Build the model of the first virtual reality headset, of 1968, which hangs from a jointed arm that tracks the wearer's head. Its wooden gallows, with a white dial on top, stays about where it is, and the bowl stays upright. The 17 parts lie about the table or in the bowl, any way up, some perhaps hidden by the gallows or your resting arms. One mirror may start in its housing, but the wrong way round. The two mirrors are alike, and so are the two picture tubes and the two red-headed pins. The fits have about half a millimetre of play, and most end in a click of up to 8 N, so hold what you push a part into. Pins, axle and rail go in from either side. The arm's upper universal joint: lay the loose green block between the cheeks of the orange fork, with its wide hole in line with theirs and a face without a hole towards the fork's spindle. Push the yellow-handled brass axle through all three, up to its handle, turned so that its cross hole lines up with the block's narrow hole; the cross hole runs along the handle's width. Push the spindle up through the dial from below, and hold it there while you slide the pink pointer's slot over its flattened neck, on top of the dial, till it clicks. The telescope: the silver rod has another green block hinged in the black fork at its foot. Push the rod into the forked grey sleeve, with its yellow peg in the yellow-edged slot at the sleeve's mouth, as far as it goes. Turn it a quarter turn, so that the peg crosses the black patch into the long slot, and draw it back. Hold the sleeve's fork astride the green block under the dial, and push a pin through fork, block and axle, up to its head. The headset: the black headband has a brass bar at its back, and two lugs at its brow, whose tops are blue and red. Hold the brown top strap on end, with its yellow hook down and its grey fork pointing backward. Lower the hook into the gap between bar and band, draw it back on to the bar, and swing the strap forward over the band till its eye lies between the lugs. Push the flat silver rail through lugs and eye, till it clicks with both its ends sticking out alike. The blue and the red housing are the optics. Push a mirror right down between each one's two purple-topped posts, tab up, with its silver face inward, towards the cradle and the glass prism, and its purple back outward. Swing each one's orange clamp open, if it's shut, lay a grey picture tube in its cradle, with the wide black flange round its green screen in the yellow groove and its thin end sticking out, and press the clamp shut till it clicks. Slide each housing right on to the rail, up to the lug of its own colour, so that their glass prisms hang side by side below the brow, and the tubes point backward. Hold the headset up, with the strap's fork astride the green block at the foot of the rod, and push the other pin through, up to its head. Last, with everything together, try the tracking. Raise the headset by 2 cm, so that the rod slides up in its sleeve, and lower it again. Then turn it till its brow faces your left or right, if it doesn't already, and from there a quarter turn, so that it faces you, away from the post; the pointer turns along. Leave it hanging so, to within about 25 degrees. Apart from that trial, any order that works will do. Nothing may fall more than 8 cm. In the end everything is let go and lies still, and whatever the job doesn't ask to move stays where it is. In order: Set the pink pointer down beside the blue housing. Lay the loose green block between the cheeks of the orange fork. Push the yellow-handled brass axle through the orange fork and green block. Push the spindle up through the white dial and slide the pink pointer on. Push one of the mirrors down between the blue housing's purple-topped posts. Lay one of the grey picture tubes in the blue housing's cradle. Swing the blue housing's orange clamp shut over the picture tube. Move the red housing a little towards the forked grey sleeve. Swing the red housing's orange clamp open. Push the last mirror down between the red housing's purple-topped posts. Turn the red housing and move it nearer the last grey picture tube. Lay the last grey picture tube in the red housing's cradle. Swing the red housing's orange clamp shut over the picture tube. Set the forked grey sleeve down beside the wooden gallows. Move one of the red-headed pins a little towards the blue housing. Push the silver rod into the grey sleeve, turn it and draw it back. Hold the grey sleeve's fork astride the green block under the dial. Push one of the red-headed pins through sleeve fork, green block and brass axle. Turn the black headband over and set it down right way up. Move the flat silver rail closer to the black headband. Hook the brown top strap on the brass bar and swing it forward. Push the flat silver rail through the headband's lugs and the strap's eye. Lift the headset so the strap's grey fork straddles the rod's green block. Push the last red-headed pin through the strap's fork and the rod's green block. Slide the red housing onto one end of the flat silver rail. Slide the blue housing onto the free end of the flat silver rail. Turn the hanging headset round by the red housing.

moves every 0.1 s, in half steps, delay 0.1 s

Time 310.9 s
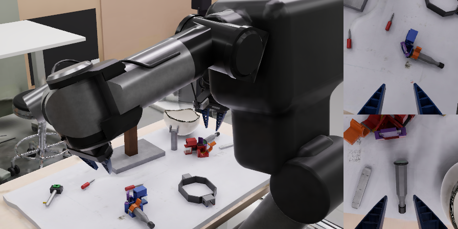C523 R536682635497600496418500557038e588582608 L456655512524587543587500451039e465574426

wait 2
R498508500500500498493
R498518502500500498493
R500520502
R500518502
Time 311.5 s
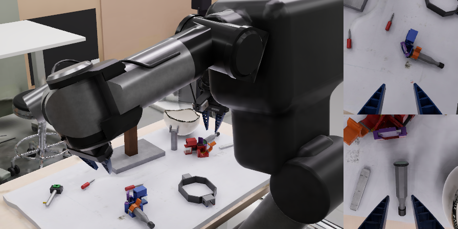C523 R535685635498600496418500557032e587584607 L456655512524587543587500451039e465574426

R500518502
R502518500
R502514500
R502514498
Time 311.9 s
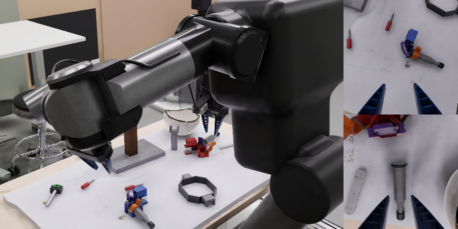C523 R535687636498600496418500557032e585585606 L456655512524587543587500451039e465574426

R500514498
R500514498
R500512498
R500512498
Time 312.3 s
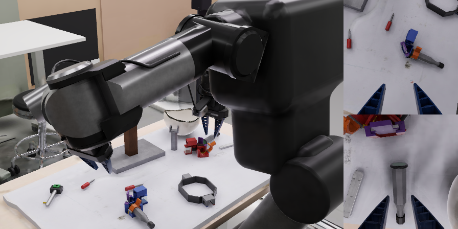C523 R535689636498600496418500557032e584586606 L456655512524587543587500451039e465574426

R502510498
R502510498
R500512498
R500514498
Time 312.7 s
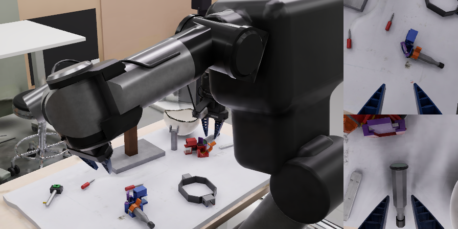C523 R535691636498600496418500557032e583587605 L456655512524587543587500451039e465574426

R500512498
R502512498
R500510498
R502508498500500500468
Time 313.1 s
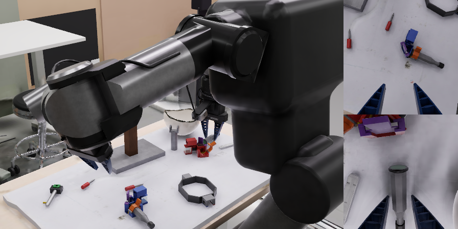C523 R535693635498600496418500557032e582588604 L456655512524587543587500451039e465574426

R502504498500500502468
R502502498500500502482
R502502498500500500482
R502502500498502500482
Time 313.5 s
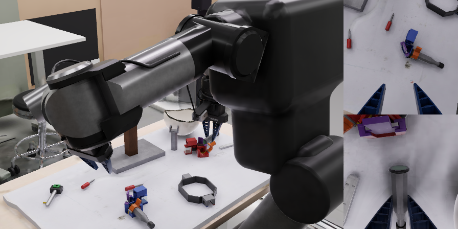C523 R535694635497600496418500557020e582589604 L456655512524587543587500451039e465574426

hold
hold
hold
hold
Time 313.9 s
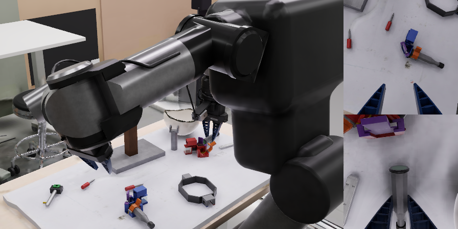C523 R535693635497600495418500558020e583588605 L456655512524587543587500451039e465574426

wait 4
R507462489500506500490
R513422479500512500490
R522422471502520500490
R525444459502528500490
R531458446500530500490
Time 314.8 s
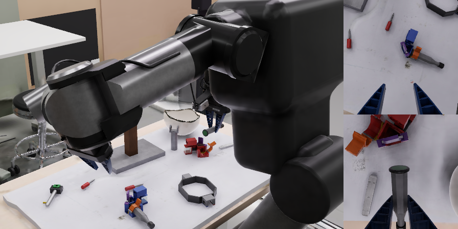C523 R538680628496600496430500571020e594579609 L456655512524587543587500451039e465574426

R533460448500530500490
R531462448500530500490
R531462448502532500490
R531462446500532500490
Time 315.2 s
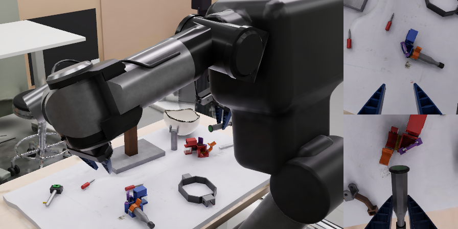C523 R544674619496600497447500585020e603573611 L456655512524587543587500451039e465574426

R533462446500530500490
R531460448500532500490
R529458445500532500490
R516474470500516500490
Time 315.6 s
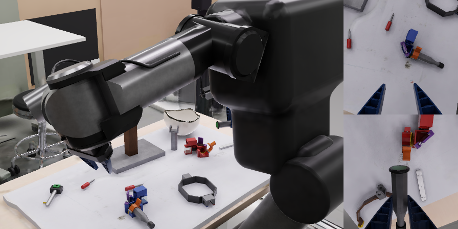C523 R551665606496600498473501596020e610567611 L456655512524587543587500451039e465574426

R505492491
hold
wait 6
R497496492495500505490 L507502509501494496500
R492496483491500509490 L516504518501490490500
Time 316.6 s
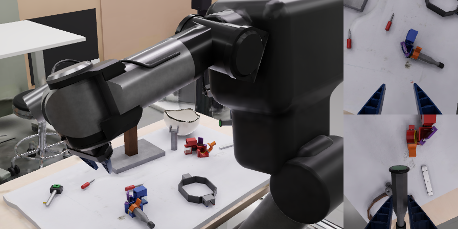C523 R551664605494600497474501596020e613565610 L456655512524587544588499453039e465574426

R492496481487500510490 L521504523503490490500
R492496481487500510490 L521504523503488490500
R496496485489502509490 L520506519501490490500
R494496483489502509490 L522506519501490490500
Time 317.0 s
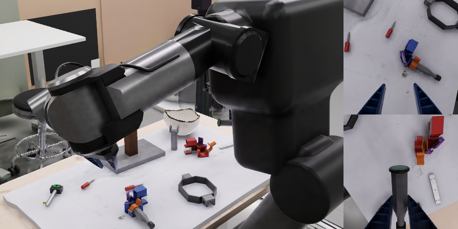C523 R550663601488599489473508596020e615563610 L460656516527584547591494459039e465577427

R494496483489502509490 L519504523503488490500
R492496483489502511490 L521504523503488490500
R492494483487500510490 L522506521501488490500
R494496485489500509490 L522506519501490492500
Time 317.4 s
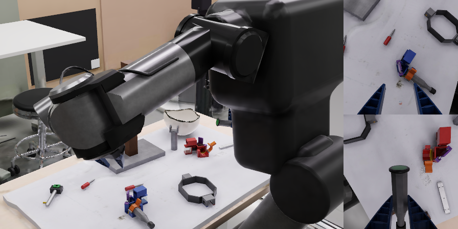C523 R548662597481596480472514595020e618562609 L464656520528582551594488468039e465580428

R494496487489502509490 L522506521503490492500
R494494483489502511490 L522504521503490490500
R492494485489504511490 L524506519502490488500
R492494483487504510490 L523506521502488488500
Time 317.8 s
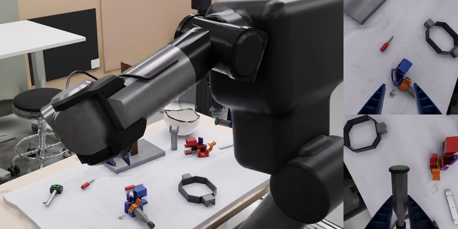C523 R546661593473592472472520594020e620562608 L468657524529579554595482475039e466583428

R494494485489502509490 L520506521501490490500
R493494489491504509490 L520504521501490492500
R492494487489504511490 L521504523501490490500
R492494487489504511490 L523504523503490490500
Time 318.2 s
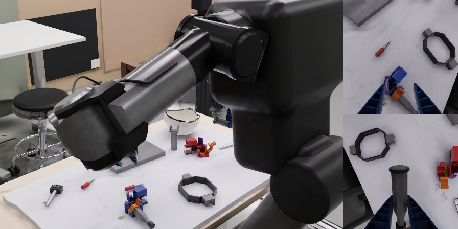C523 R544659589465587464471527592020e623562607 L473659529531576557595474484039e467586429

R492494487489504511490 L521504523503490490500
R492492487491504511490 L522506519501490490500
R493492489491506509490 L522506519502490488500
R491492489489506511490 L522504519502490488500
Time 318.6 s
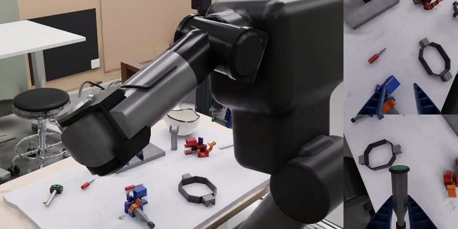C523 R543657586459581459471531591020e625562606 L476659533531573561594468490039e468589430

R491492489489506511490 L522506521502488488500
R491492491491506511490 L522508521502490488500
R491492491491506509490 L522506519501492490500
R493492493491508509490 L520506519501490490500
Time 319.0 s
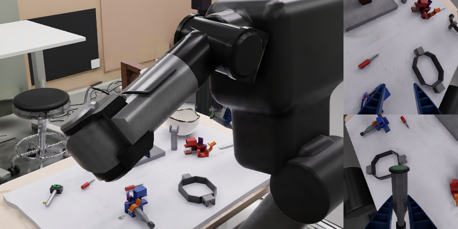C523 R540655584451574455472535589020e627563605 L480660537532570564592460497039e470593432

R491492493491508511490 L522504521502490488500
R491492493491508511490 L524506519502490486500
R491492493491508511490 L522508521502490488500
R491492491491508509490 L520508519499490490500
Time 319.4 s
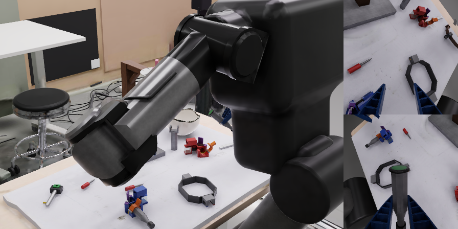C523 R538653582443567453473539588020e629564604 L484661541533566567588453503039e471597433

R491494493491510509490 L520506519502492488500
R489492495491510511490 L522504521502492488500
R489492495491510509490 L522506521500490488500
R488492496493510509490 L522506521502490488500
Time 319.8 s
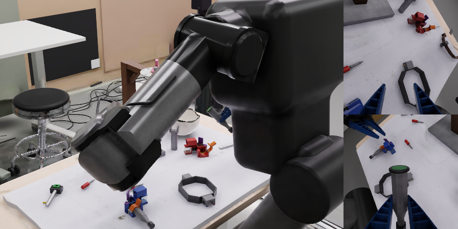C523 R536651581435560453476543587020e631566602 L488662545534563570583445509039e473601435

R491490495493510509490 L520504521502492488500
R491492495491510509490 L520508517502492488500
R490492497491512509490 L520508519502490488500
R490494499493512509490 L522508519500490486500
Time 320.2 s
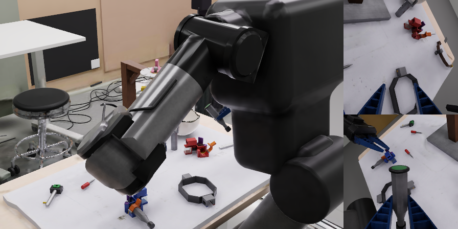C523 R534648581427552455479546586020e634569600 L492663550534559573577437515039e476605437

R490494499493512509490 L522508519500492486500
R490492497493512509490 L520508519502492488500
R490492499493512507490 L520506521502492488500
R490494501491514507490 L520508519500492486500
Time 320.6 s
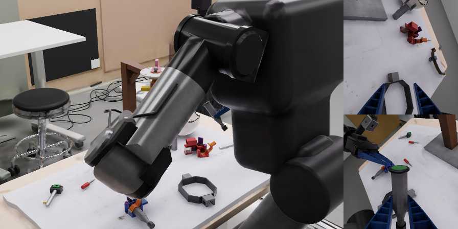C523 R532647581421545459484549586020e636572598 L497664554535555576570431518039e479609439

R490494503493514507490 L522506519500492486500
R490494503493514507490 L522506521500490486500
R490494503493512507490 L520508519500492488500
R492496503493514505490 L520508519500494488500
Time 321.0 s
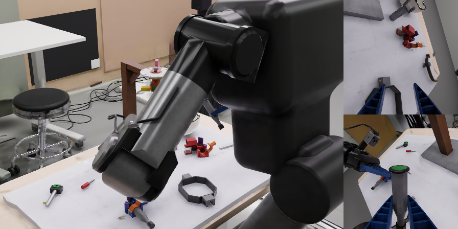C523 R530645581415540464488551585020e639574595 L500665558535552578562425522039e482612441

R491498507494516503490 L522506519502492486500
R491496505493514505490 L522506521502492486500
R491496507495514505490 L522508519500492484500
R491498507496514503490 L520506519500492486500
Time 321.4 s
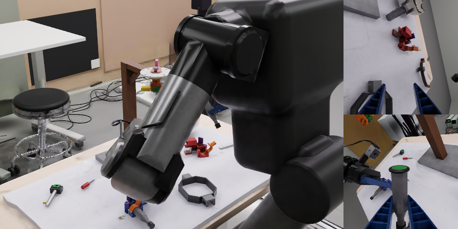C523 R528645583410535473496554584020e641578591 L504666562536548580552419525039e485615444

R491498507494516503490 L522506519500492486500
R491498509494516503490 L522508519500494486500
R493500509494516503490 L522508519500494486500
R493500509496516501490 L522506521502492486500
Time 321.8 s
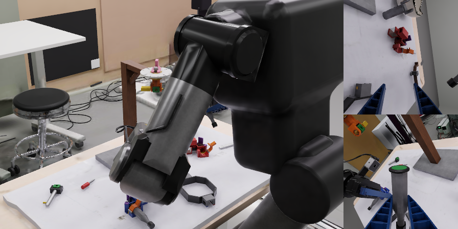C523 R526644585408533480503557582020e643581588 L508667566536544582544414527039e489618446

R493500509496516501490 L522504519502492486500
R493502509496514501490 L522506517500494486500
R495504511494516499490 L522508519500494484500
R493504511494516499490 L522506521500492484500
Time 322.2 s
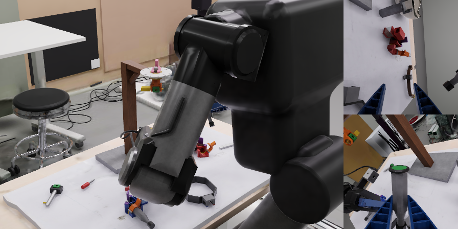C523 R525645588406533491513560579020e645585583 L512668570536539584533410528039e493621449

R493504511496516499490 L522506521500492486500
R495504511496516499490 L520506519500494488500
R494508515495520495490 L513506510501496492500
R493512521493526493490 L506504503
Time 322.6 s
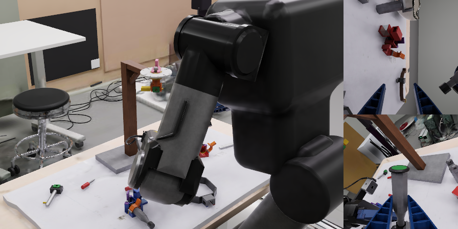C523 R524647591406535502524561575020e646589579 L516669574536536586524407529039e496623452

R492510517493522495490
R494514515493522493490
R496518518493524489490
R494516515493522489490
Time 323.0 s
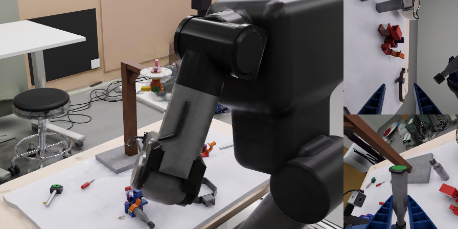C523 R523650595411541517541562567020e646594575 L516669574536536586524407529039e497623452

R496516516494520487490
R494518513492518487490
R495520511492518487490
R495522509492518485490
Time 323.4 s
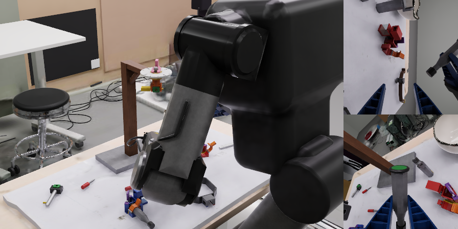C523 R524655599419552527557560557020e643598573 L516669574535536586523407529039e497623452

R495522507492516483490
R495520507492514483490
R495522505490512483490
R496524503490512481490
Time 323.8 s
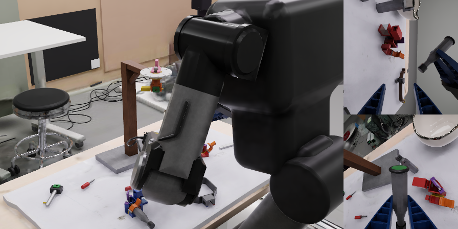C523 R524661601430564532571554546020e637603575 L516669574535536586523407529039e497623452

R498522504492512481490
R496522501490510481490
R498526500487508478490
R496520501490506481490
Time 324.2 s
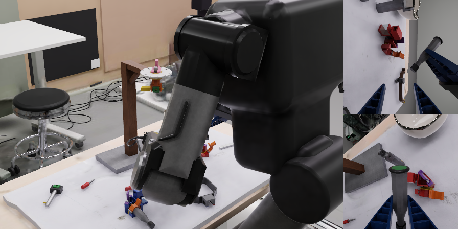C523 R525666602443575532581545537020e630607578 L516669574535536586523407529039e497623452

R498520502491506479490
R501526496487506476490
R496518498490504481490
R499518496488502480490
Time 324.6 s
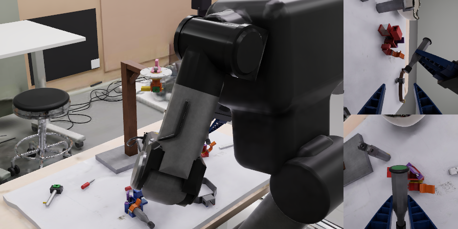C523 R527671602459587528590533529020e619609583 L516669574535536586523407529039e497623452

R501522494485502476490
R498516498488500480490
R497512494488498482490
R503516490487500478490
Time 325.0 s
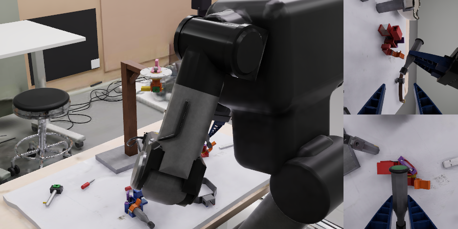C523 R528675601474595519594521526020e610610587 L516669574535536586523407529039e497623452

R499514492486500480490
R497510492486498482490
R501510494488496482490
R499510494490496485490
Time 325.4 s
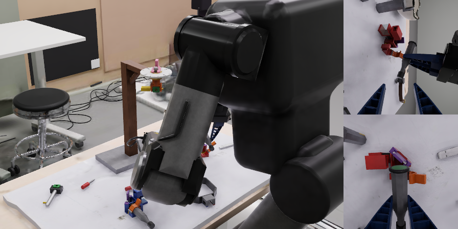C523 R529678600488599510596509525020e602609589 L516669574535536586523407529039e497623452

R499510492490498487490
R499504494493500491490e478486515
R499504496e488486517
R498508502500498498490
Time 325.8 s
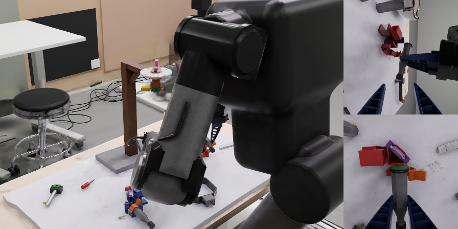C523 R529679598494600504597505525020e597608591 L516669574535536586523407529039e497623452

R500510498499498496490
R498510498
R499510496496498498490
R499510496
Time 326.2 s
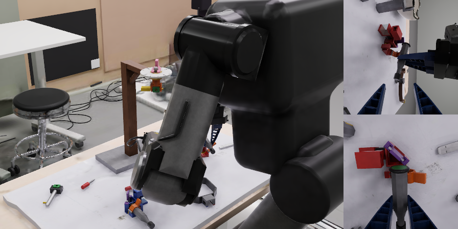C523 R530682599497600503597502526020e595607592 L516669574535536586523407529039e497623452

R497508496496500498490e489490509
R497508494e487490510
R500508502499498496490
R500510500
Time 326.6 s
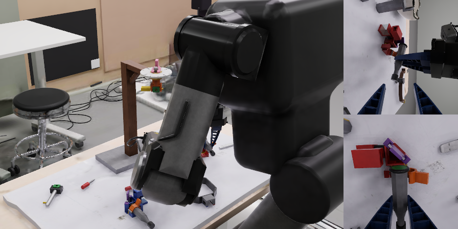C523 R530683598498600501597501526020e594606593 L516669574535536586523407529039e497623452

R498508498499500496490
R497504496
R497500496
R499500496
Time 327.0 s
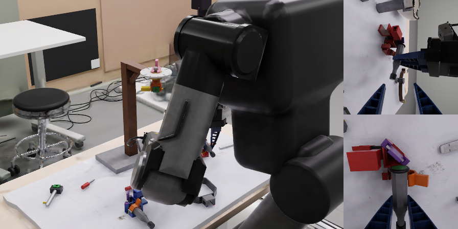C523 R530684598500600501597500525020e593606593 L516669574535536586523407529039e497623452

hold
hold
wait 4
R498500498500498502490
R497500494
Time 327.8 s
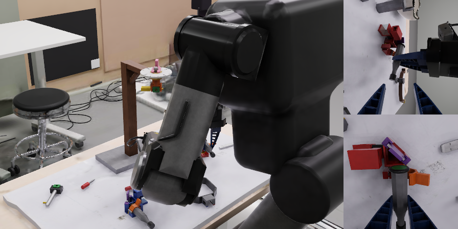C523 R530684598500600501596500526020e592606593 L516669574535536586523407529039e497623452

R499504496
R500508498
R500510500
R500510500
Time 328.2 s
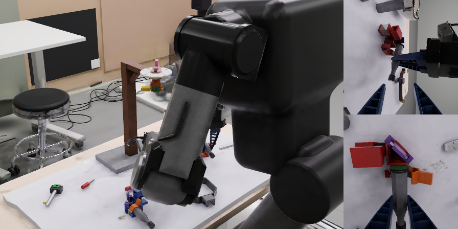C523 R529685597500600500596500527020e592607593 L516669574535536586523407529039e497623452

R502508500
R502508500
R502510500
R500512500
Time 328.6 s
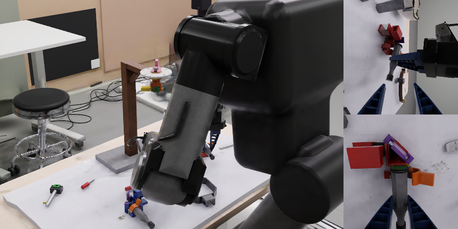C523 R529686597500600500596500527020e592607592 L516669574535536586523407529039e497623452

R500512500e499496504
R500508500e501494506
R501506504
R499508504
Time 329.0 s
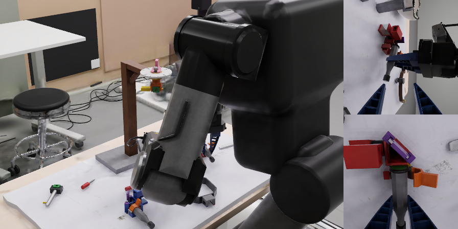C523 R529688597500600500596500527020e592607593 L516669574535536586523407529039e497623452

R502510502
R500510502
R500508500
R500508500
